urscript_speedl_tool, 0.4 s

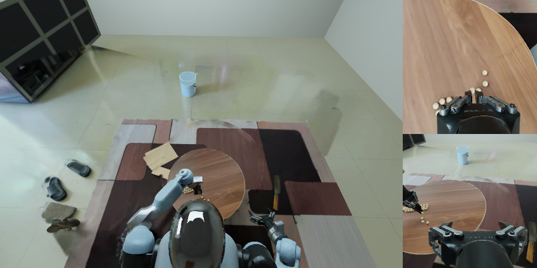R 341 1109 314, -18 60 78, 98 3 20, 104. L 13 1316 479, 35 94 -2, -5 0 -100, 10. Camera 1356, 1 78 62, 100 -1 0

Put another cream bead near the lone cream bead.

speedl(in_tool([0.000, 0.000, 0.000, 0.00, 0.00, 0.00]), a=5) # right
rq_move(0) # right
speedl(in_tool([0.022, 0.000, 0.035, 0.00, -0.01, 0.02]), a=5) # left
rq_move(255) # left
